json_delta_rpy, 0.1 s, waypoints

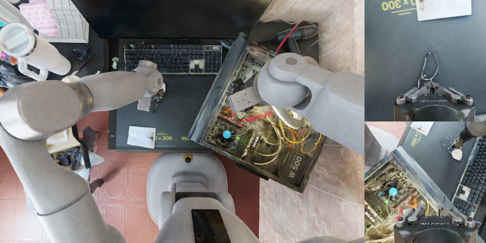R 408 -92 283, 6 13 -99, 91 41 11, 23. L 457 177 19, 0 0 -100, 16 99 0, 3. Camera 295 74 971, 5 -2 -100, 2 -100 2

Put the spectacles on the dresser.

{"right": {"position": {"x": 0.4, "y": 0.5, "z": -0.5}}, "left": {"position": {"x": -0.1, "y": 10.7, "z": 40.1}, "rotation": {"roll": 0.1, "pitch": 0.0, "yaw": 0.4}, "grip": 0.00}}
